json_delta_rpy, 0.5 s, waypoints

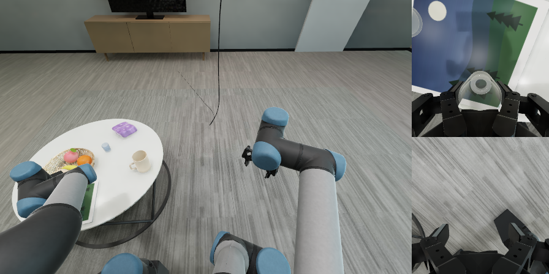R 323 -248 252, -1 -1 -100, -67 -74 1, 85. L 268 593 72, -1 0 -100, 51 -86 0, 47. Camera -90 -20 881, 70 -2 -72, -3 -100 0

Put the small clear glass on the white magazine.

{"left": {"position": {"x": 0.7, "y": 0.2, "z": -16.9}, "grip": 0.08}}
